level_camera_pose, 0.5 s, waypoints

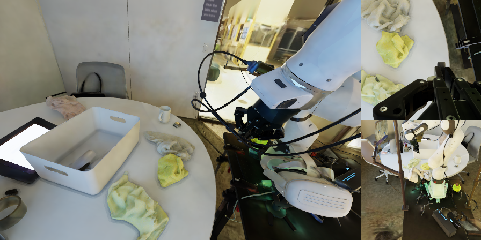R 216 237 330, -8 93 35, 91 21 -35, 10. Camera 594, 7 53 85, 99 -14 0
R554559333492593535591521465010

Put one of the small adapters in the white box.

R505566361492594534588523459000
